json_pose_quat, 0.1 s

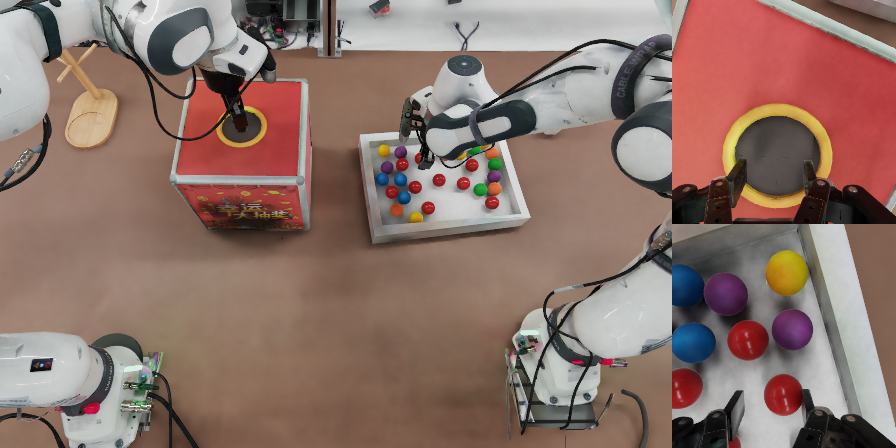R 509 -295 58, -1 2 -100, 97 -26 -2, 51. L 486 176 312, -1 0 -100, -95 -31 1, 51. Camera -73 23 1027, 38 -5 -92, -9 -100 2
{"right": {"position": [0.509, -0.295, 0.058], "rotation": [0.012, -0.793, -0.609, -0.003], "gripper": 0.051}, "left": {"position": [0.486, 0.176, 0.312], "rotation": [0.005, 0.809, -0.587, -0.004], "gripper": 0.051}}

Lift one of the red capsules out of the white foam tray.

{"right": {"position": [0.518, -0.297, 0.049], "rotation": [0.000, -0.792, -0.611, 0.000], "gripper": 0.050}, "left": {"position": [0.483, 0.178, 0.317], "rotation": [-0.001, 0.810, -0.587, -0.002], "gripper": 0.052}}
